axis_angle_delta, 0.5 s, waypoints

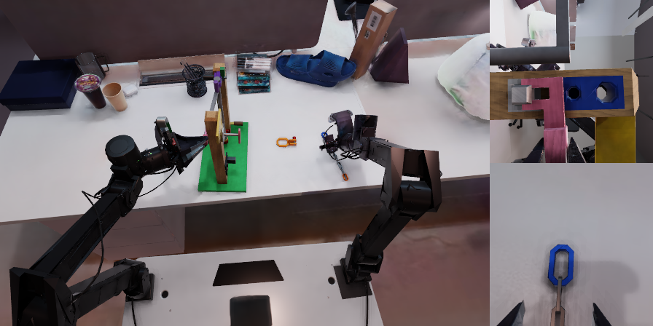R 427 -331 44, 69 15 -71, 21 -98 -1, 42. L 280 90 286, 38 -93 -1, 2 0 100, 13. Camera -145 8 863, 52 -3 -85, -8 -100 -2

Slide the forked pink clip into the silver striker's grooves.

right position: 0.0 0.0 0.0; rotation: 0.36 -0.89 -0.29 0.1; gripper: 4.3
left position: 0.0 0.0 -0.5; rotation: 0.27 -0.90 -0.35 0.5; gripper: 0.0
